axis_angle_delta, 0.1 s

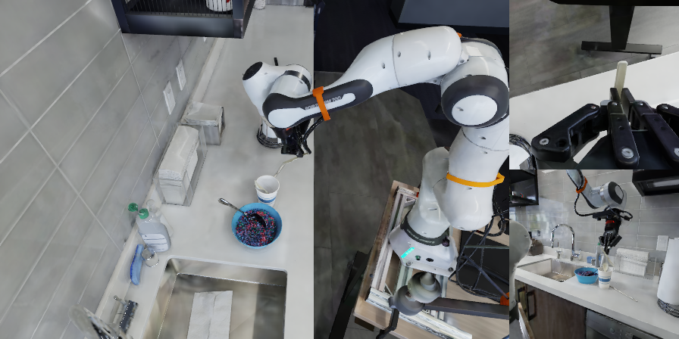R 444 7 413, -43 -19 -88, -11 98 -16, 9. Camera 245 708 1157, 31 -58 -76, -88 -47 0

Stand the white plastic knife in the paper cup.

position: 3.8 3.2 -0.2; rotation: 0.32 0.86 0.40 11.5; gripper: 0.0
